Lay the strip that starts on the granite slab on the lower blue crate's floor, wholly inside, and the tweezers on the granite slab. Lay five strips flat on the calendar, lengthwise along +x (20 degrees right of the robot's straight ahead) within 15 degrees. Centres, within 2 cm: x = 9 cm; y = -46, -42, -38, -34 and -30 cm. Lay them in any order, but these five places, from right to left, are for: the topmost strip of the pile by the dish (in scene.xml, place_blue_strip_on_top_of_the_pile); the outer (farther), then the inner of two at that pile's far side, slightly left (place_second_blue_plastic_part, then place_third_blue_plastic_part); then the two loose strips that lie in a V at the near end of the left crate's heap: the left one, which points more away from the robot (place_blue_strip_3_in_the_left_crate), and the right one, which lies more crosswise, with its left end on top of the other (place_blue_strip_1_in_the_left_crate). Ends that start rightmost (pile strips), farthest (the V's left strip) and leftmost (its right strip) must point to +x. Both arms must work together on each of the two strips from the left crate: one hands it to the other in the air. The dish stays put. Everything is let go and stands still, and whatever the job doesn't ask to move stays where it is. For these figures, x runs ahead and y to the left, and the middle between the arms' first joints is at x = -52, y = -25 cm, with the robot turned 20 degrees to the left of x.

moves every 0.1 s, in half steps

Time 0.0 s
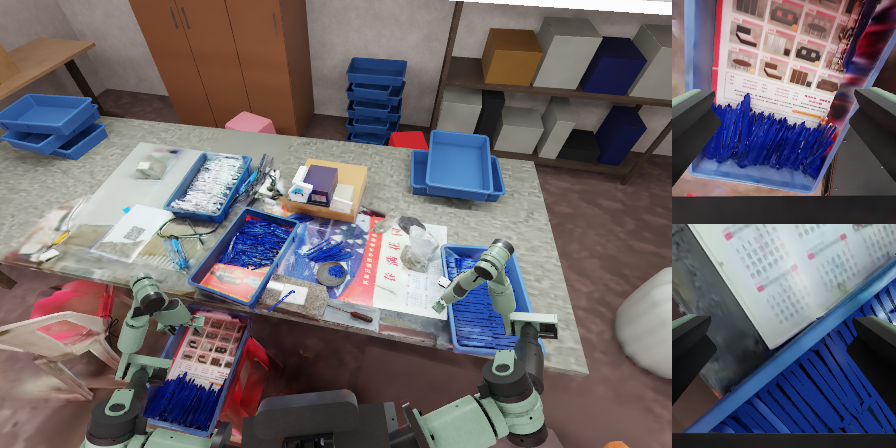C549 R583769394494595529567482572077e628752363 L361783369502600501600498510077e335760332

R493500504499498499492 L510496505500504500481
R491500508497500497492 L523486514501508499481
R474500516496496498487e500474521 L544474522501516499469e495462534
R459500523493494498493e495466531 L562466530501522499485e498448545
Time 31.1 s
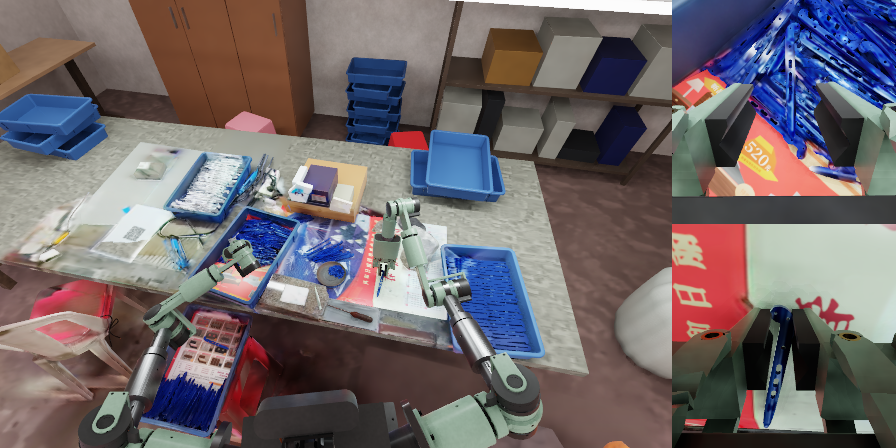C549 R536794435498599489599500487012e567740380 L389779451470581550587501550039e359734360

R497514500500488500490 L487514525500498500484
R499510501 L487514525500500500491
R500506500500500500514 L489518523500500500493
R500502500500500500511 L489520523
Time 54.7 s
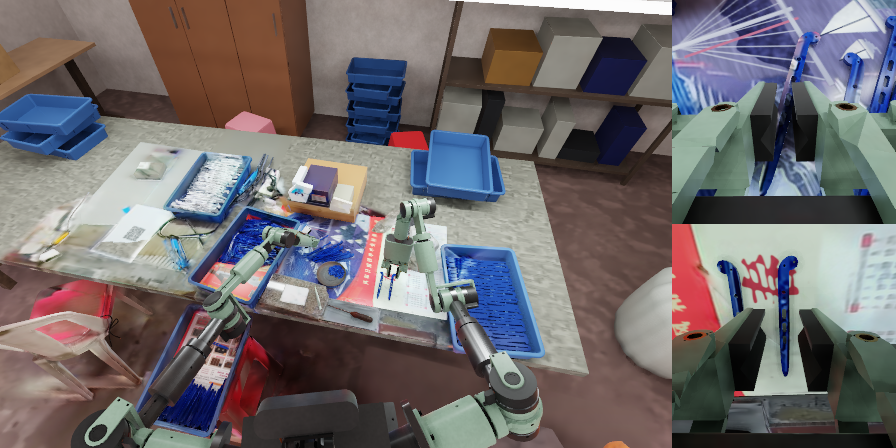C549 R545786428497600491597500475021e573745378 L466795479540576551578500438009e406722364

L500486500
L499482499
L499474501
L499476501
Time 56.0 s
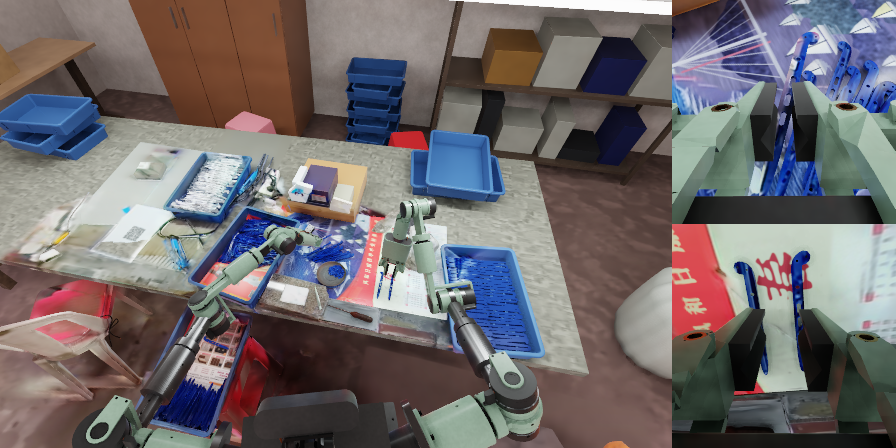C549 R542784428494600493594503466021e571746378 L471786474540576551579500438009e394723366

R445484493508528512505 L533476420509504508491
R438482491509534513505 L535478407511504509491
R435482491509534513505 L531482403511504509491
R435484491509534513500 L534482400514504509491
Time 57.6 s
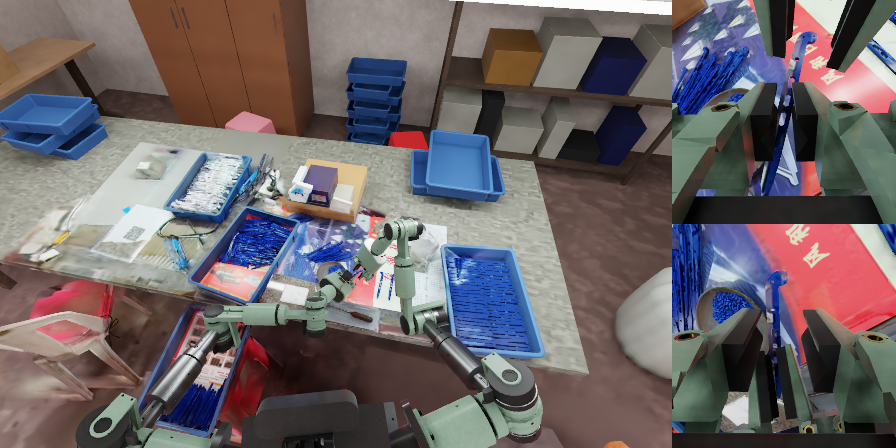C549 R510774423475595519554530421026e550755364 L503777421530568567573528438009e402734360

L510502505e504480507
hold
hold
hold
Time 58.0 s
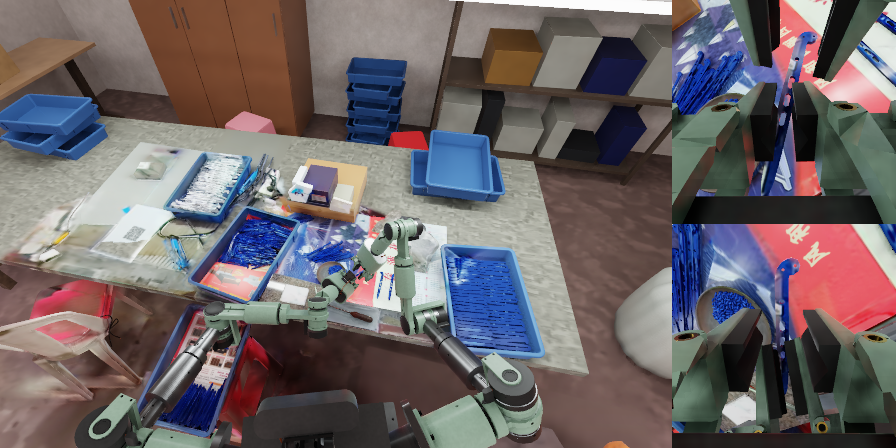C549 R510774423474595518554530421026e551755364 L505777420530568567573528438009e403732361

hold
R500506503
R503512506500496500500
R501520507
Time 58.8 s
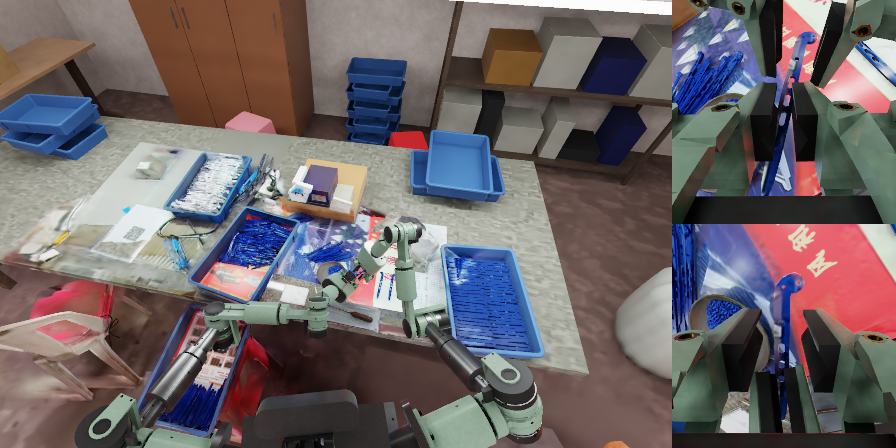C549 R510780426474595519555531422020e552757363 L505777420530568567573528438009e403732361

R500502500500500500474
R500500500500500500486
R500500500500500500489
R500500500500500500489
R500500500500500500489
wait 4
L500500500500500500514
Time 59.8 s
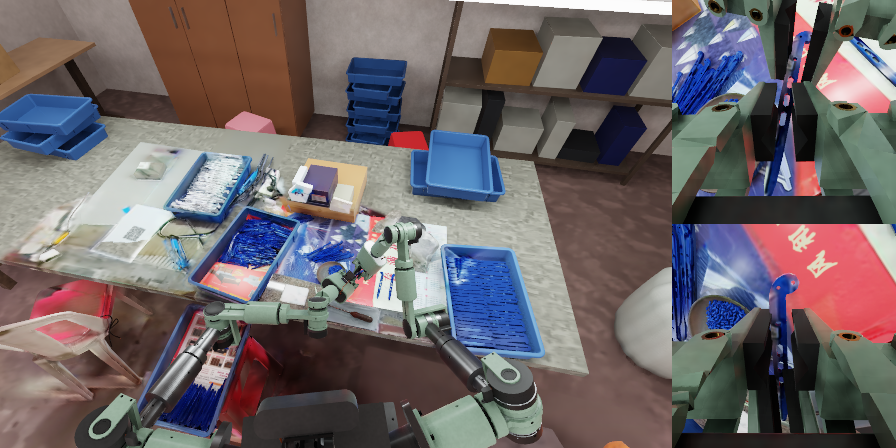C549 R510780426474595519555531423012e552758363 L505777421530568567573528438009e403732361

L500500500500500500512
L500500500500500500510
hold
hold
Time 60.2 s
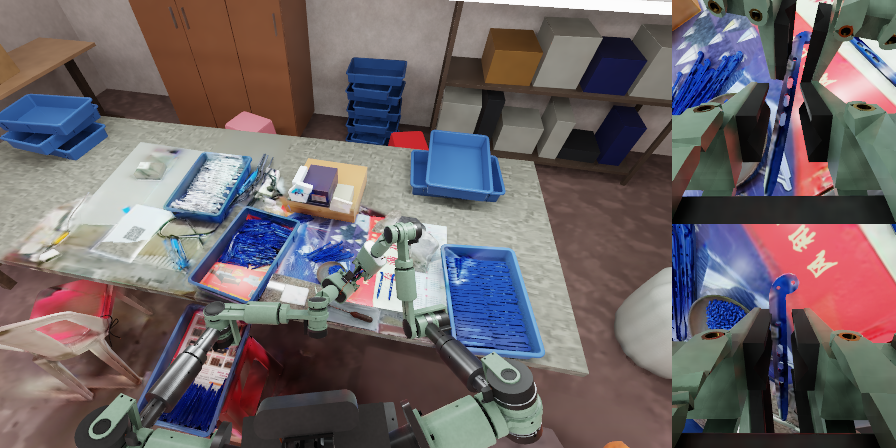C549 R510780426474595519555531423012e552758363 L505777421530568567573528438019e403732361

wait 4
L497494497
L495490494
L481488503496502498508
L470484511495502497508
R513502499 L451488533492504497513
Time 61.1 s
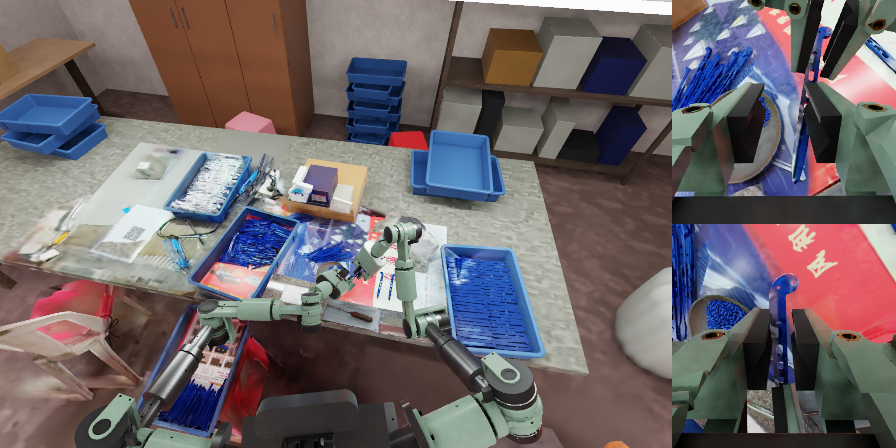C549 R510780426474595519555531423012e552758363 L500775422531570565573526437025e399731362

R524502500 L439494552489508497509e425480519
R550506498 L430500568486506494513e419480514
R574510498 L425504578485506492509
R592514498499498499490 L422508578483508493512
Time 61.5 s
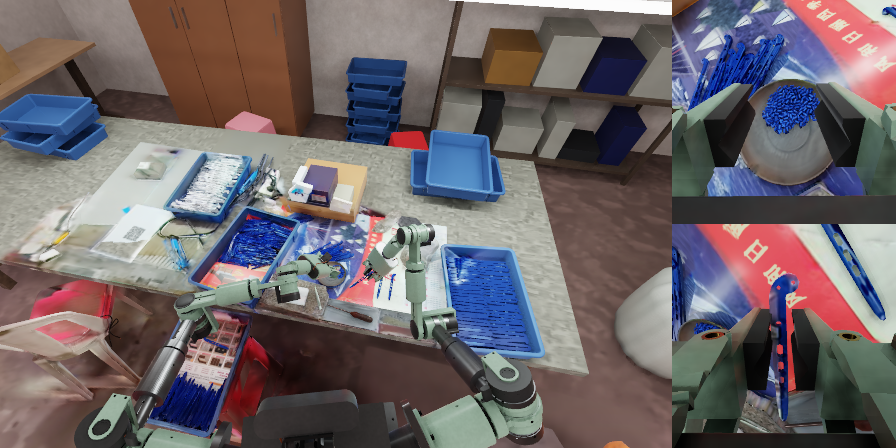C549 R523782425474595519556531423012e561761363 L485775436539575553568516428041e381727365

R599516497497494497490 L423508579483508493508
R595518498495484494490 L424512577485506492512
R587518498493474490490e578494521 L424516574486506494508
R578518497491464487490e574482528 L431518564488504495506
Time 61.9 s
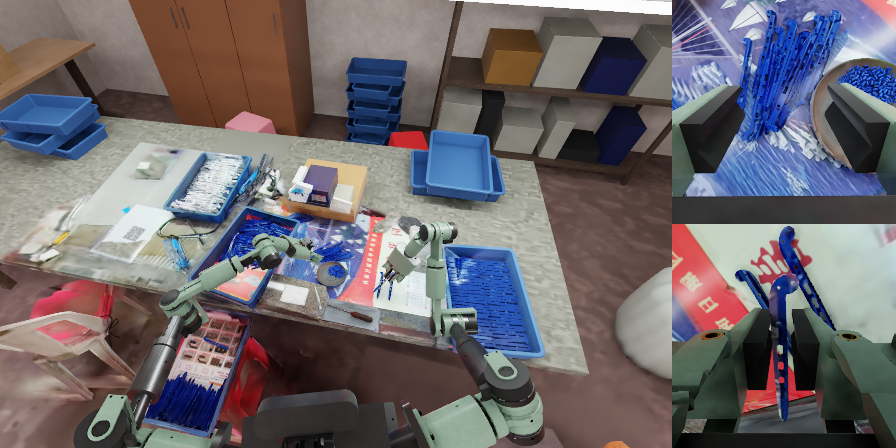C549 R542786424477597511570524432012e576761367 L468779453545579542564505423053e373723366

R572520497488456484490 L440520556489502494500
R569518500487454482490 L457516539493502495500
R569518500487452482490 L475510523495500497500
R561516499489458485490 L491504511
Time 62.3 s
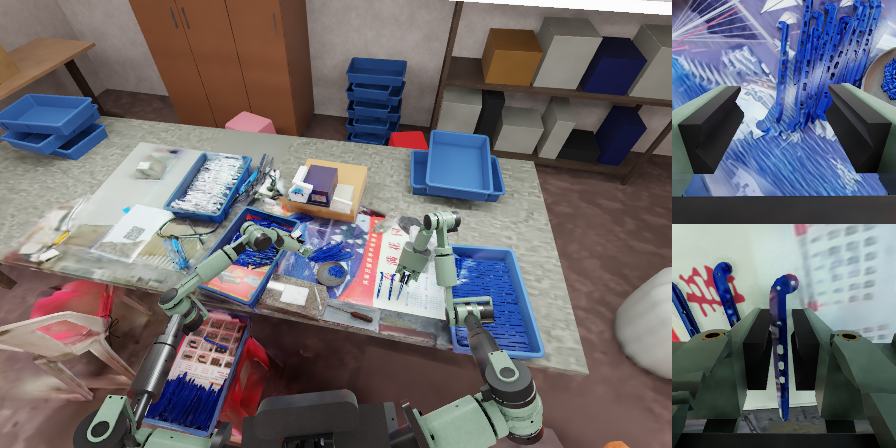C549 R557791424489599496592508461012e587756372 L460781460547580538563500422053e373722367

R552514499491466487490
R534510499493476490490
R521504500496486493490
R511502501497494497490
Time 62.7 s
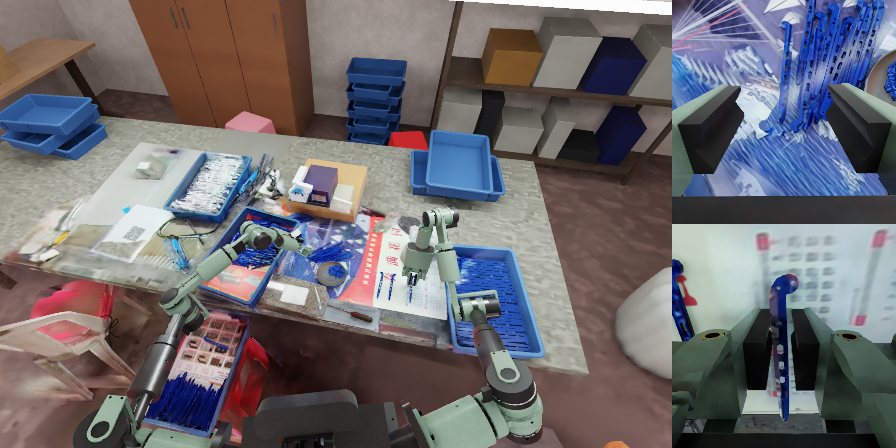C549 R564793424497599490597500476012e591753374 L460781461547580538563499422053e373722367

hold
hold
hold
hold
R500504500501502501490 L504502504500500500485
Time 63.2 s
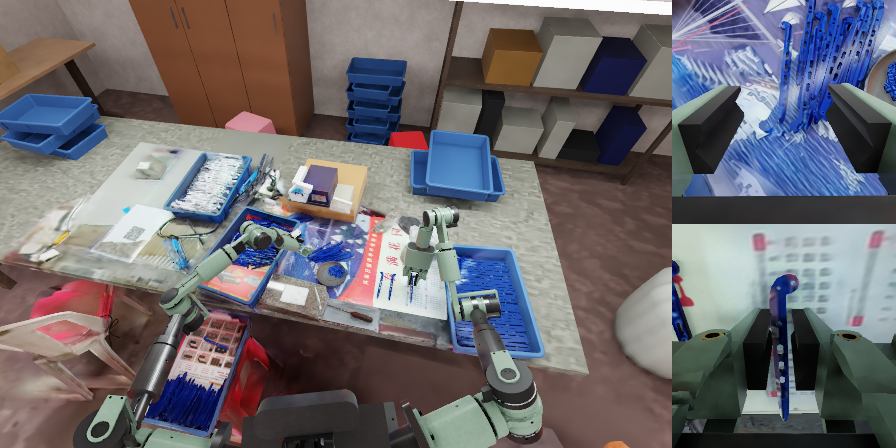C549 R564793423497599490597500476012e591753374 L460782461547580538563499422051e374722367

R501510501501504501490 L508504506501498499485
R503516500500506500490 L518510514503496497473
R503518500500506500490 L523516522503496497486
R500512500 L527518521504494496477
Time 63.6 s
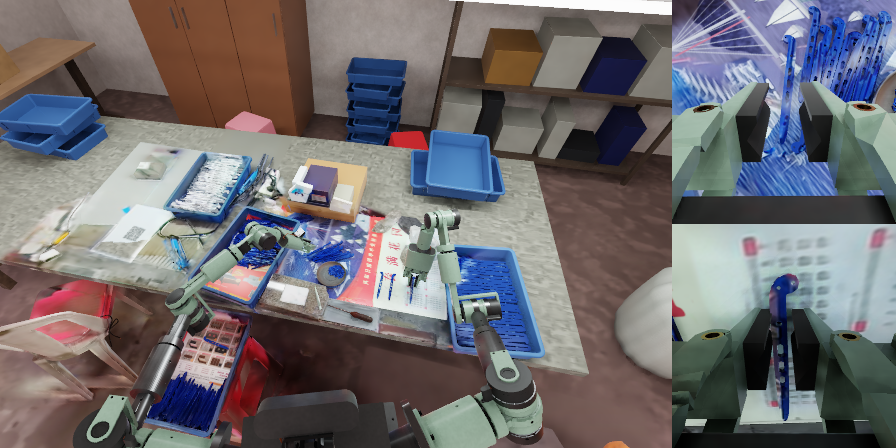C549 R565795424496599490596501473012e592754373 L463783464548578540565499424019e378722367

R500508500 L528518523504494496488
R500504500500500500514 L526520523503494497487
R500502500500500500511 L527520521503494497500
R500500500500500500510 L522526515
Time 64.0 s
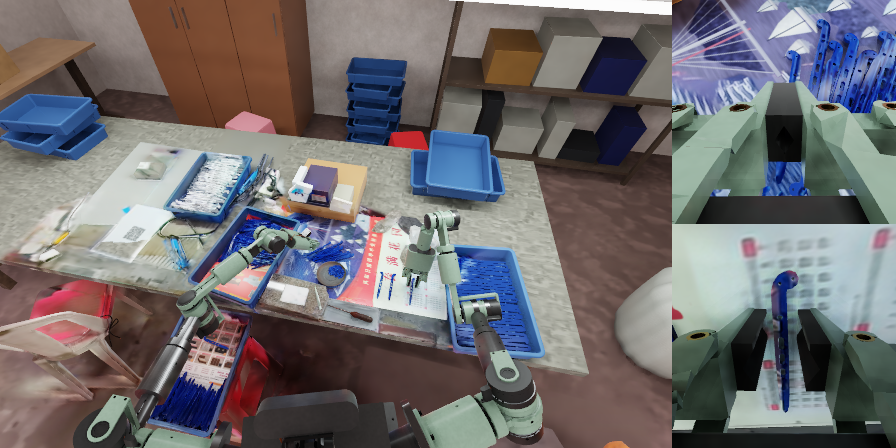C549 R565796424496599490596501473020e592754373 L469788469548575545568500427000e386724366

L515528511
R500490500 L508522506
R500478500 L507514502
R500462500 L503508500
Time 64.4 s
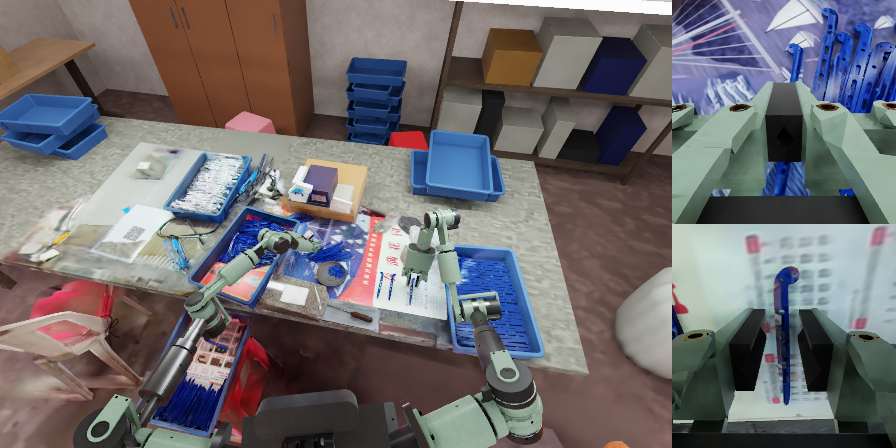C549 R564793424496599490596501473021e591753374 L471792470548576545568501427000e391725365

R501452501
R501458501
R500468500
R499484501
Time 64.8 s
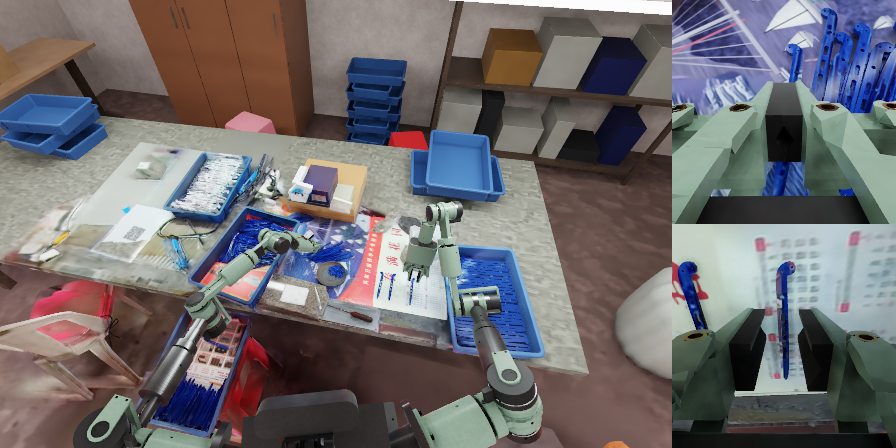C549 R564786424496599490596501473021e591749377 L471792470548576545568501427000e391726365

hold
hold
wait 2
L499500501501498499500
L500504500
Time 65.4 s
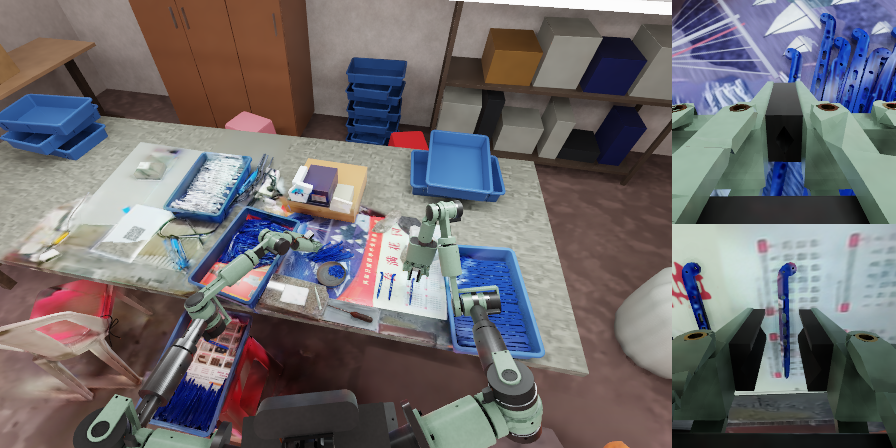C549 R564785424496599490596501473021e591749377 L471792471548575546569500427000e391726365

L500506500
L500504500
L500504500
hold
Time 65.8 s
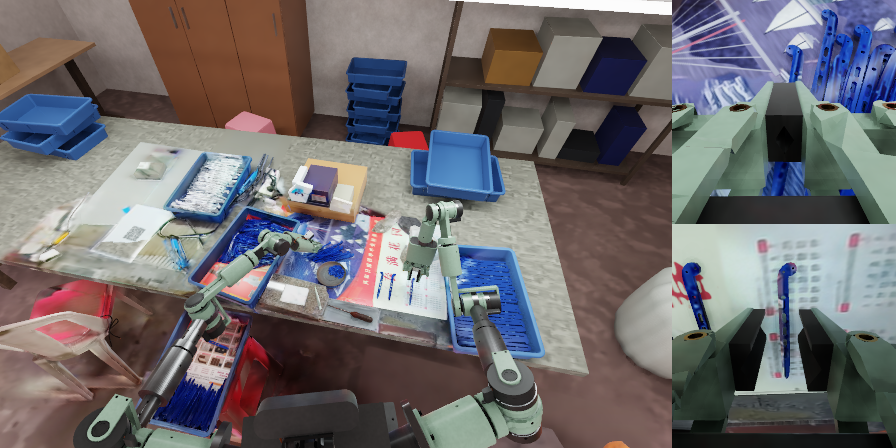C549 R564785424496599490596501473021e591749377 L471793471548575546569500427000e390726365

L499502501
L500504500
L500504500
L501504501
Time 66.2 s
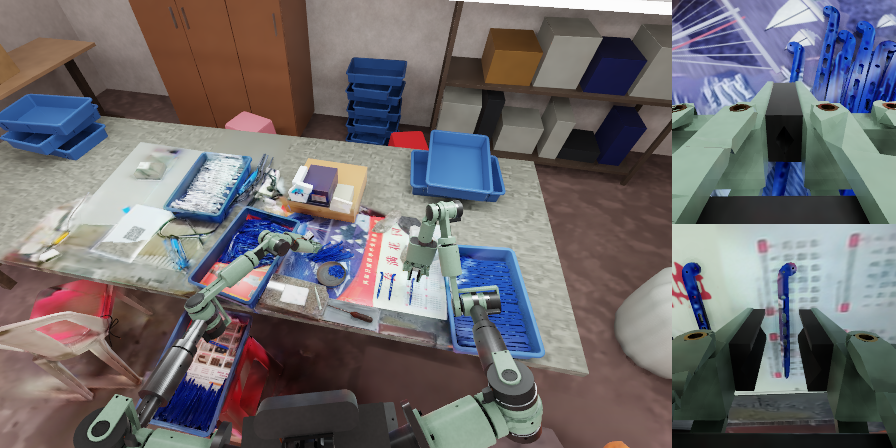C549 R564785424496599490596501473021e591749377 L471794471548575546569501427000e391727365

L501504501
L500502500
L500502500
L500506500
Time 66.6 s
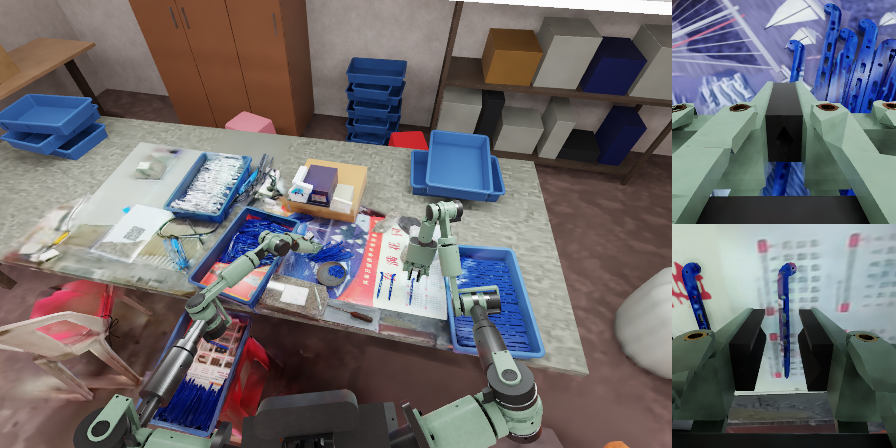C549 R564785424496599490596501473021e591749377 L471794471548575546569501427000e391727365

L500504500
L500504500
L500504500
L500500500
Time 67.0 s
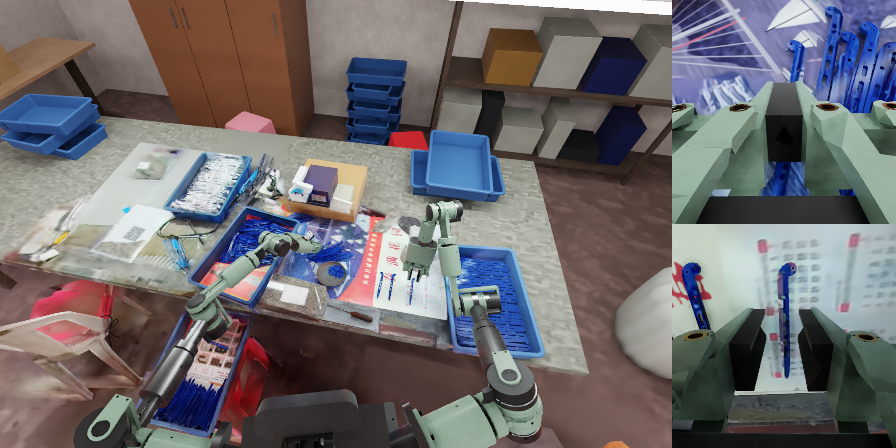C549 R564785424496599490596501473021e591749377 L471794471548574547569501427000e392727365

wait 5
L495502507
L492502512
L491500514
L489500515
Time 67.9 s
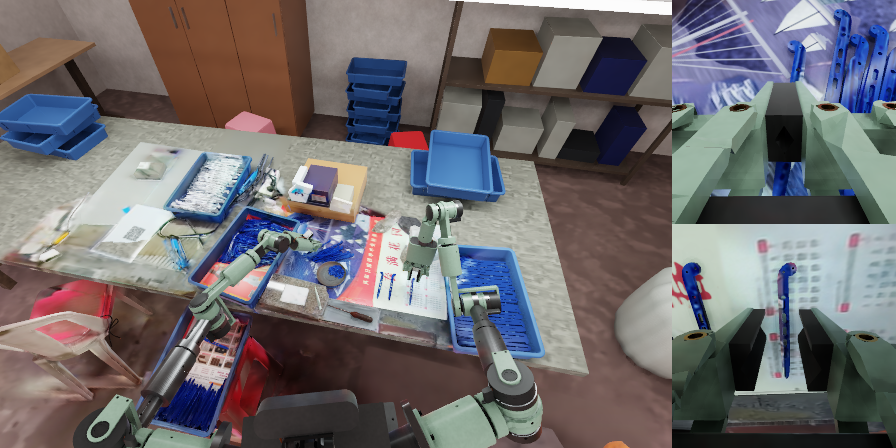C549 R564785424496599490596501473021e591749377 L470794474549574546569500427000e395726365

L489500515
L492500515
L494500508
hold
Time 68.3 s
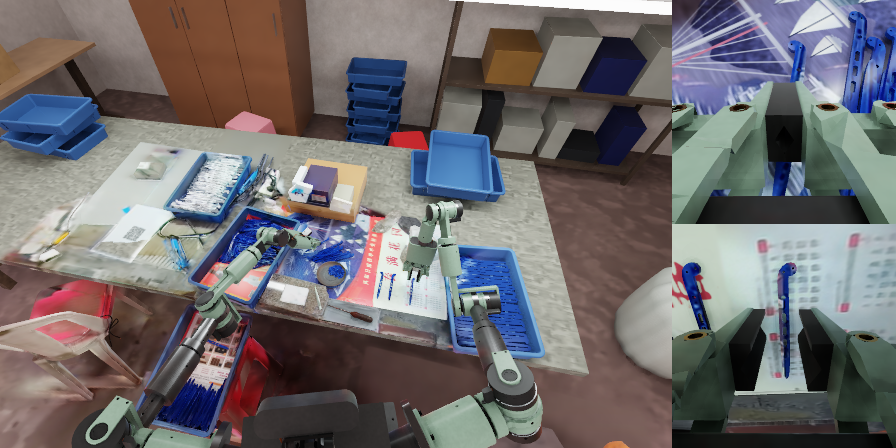C549 R564785424496599490596501473021e591749377 L469794476549574547569500427000e399723365

L500494500
L500488500
L503488495499500501522
L505488493497500503522
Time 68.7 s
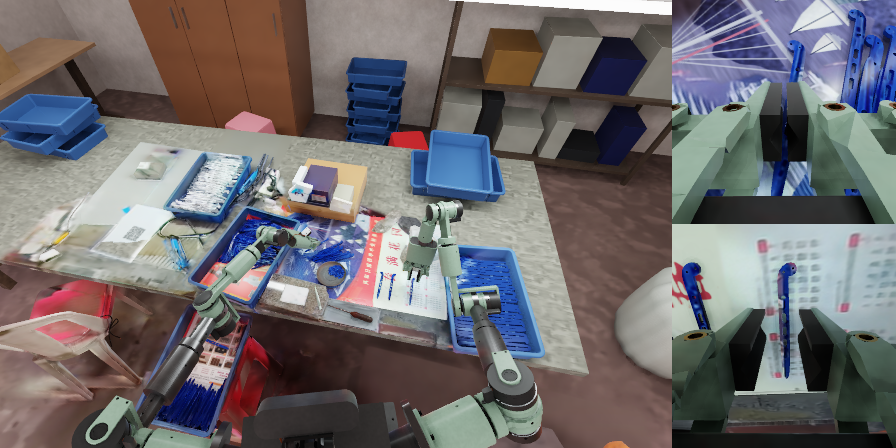C549 R564785424496599490596501473021e591749377 L468793475548575546569500428002e398723365

L506490492497500503520
L509490492497500503505
L506498495
L504502499
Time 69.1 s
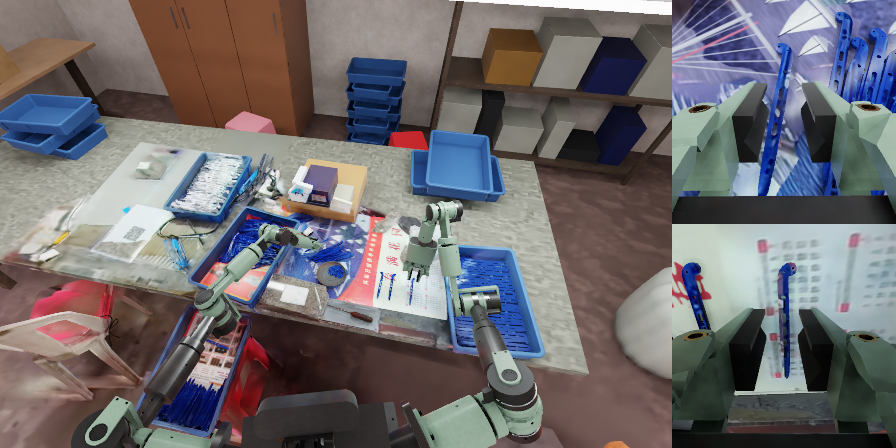C549 R564785424496599490596501473021e591749377 L470792474547577544569500427022e400721365

hold
hold
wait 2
L499500501
L497502503
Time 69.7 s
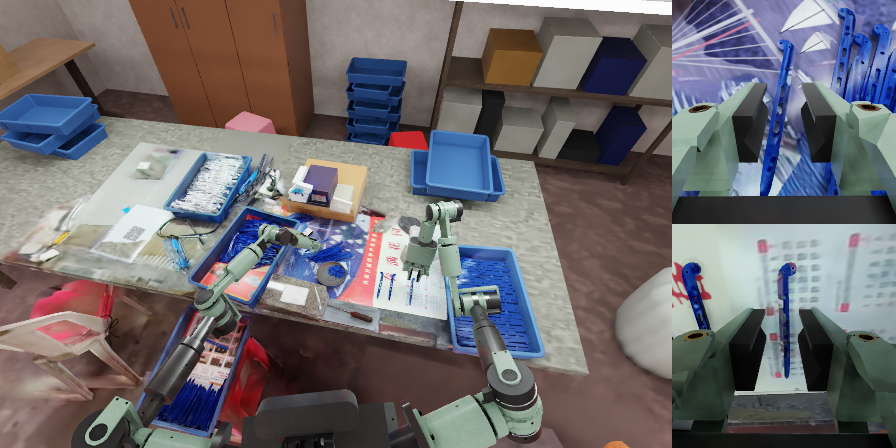C549 R564785424496599490596501473021e591749377 L469793474546577544569500427022e400721365

L498502504
L498500504
L498498504
L500500503
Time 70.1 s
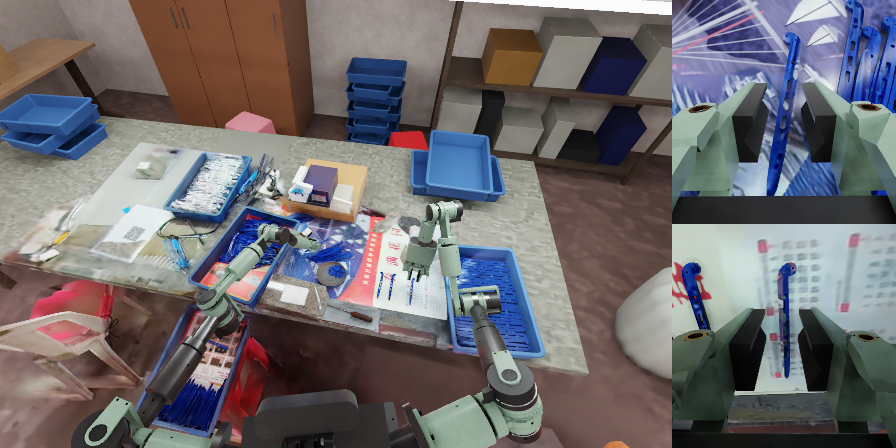C549 R564785424496599490596501473021e591749377 L468794474546577544569500427022e402721365

L501502501
L501504501
L500504500e493504501
L500504500e489506502
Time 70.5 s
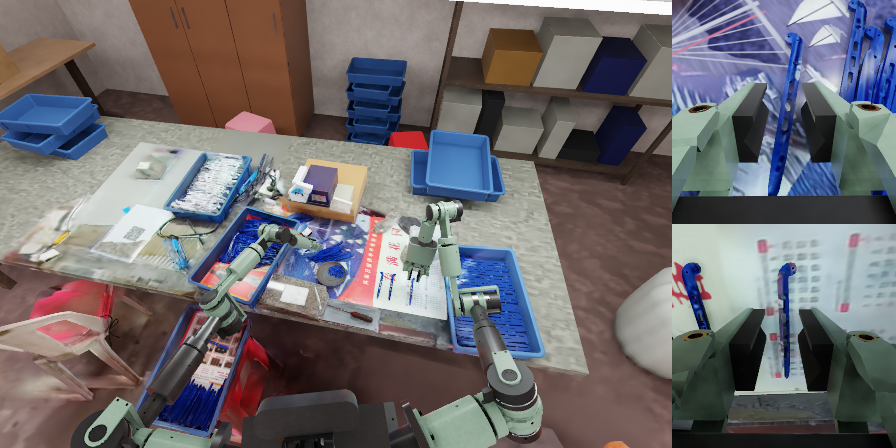C549 R564785424496599490596501473021e591749377 L468794475546577544569500428022e404721365

L500504500
L501502499e491500502
L500504500e493500501
L500506500
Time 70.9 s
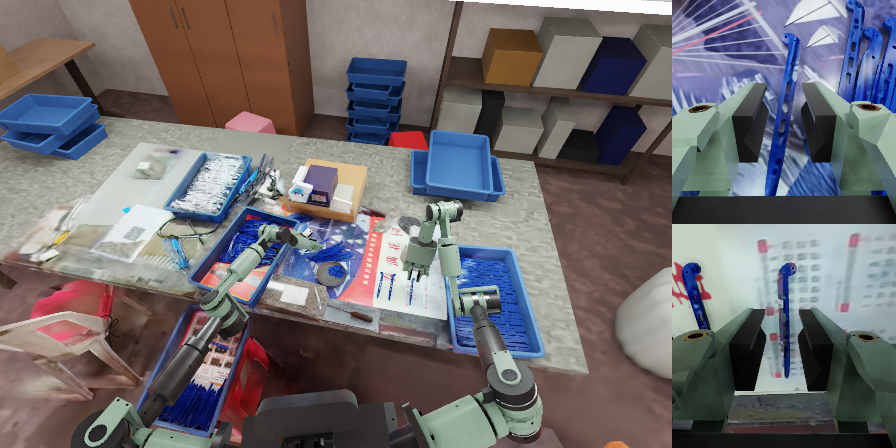C549 R564785424496599490596501473021e591749377 L468795475546577544569500427022e404721365

L501504499e493498501
L501504499e493498501
L500504500
L500504500
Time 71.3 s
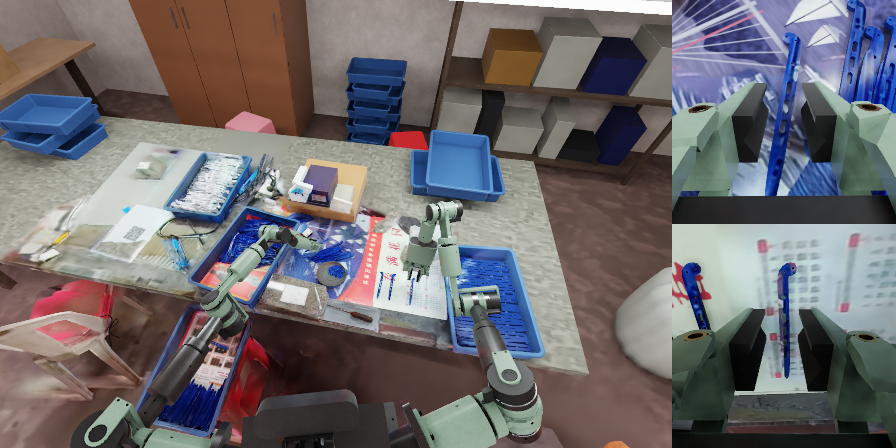C549 R564785424496599490596501473021e591749377 L469795475546577544569500427022e405721364

L500500500
hold
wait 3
L500502500
L500502500500500500478
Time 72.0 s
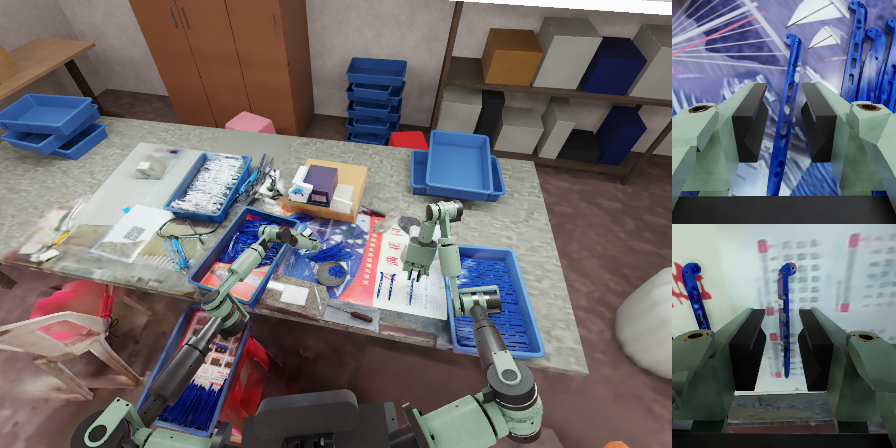C549 R564785424496599490596501473021e591749377 L469795475546577544569500427022e405721364

L500500500500500500478
L500500497500500500488
L500500497500500500492
L499500499500500500492
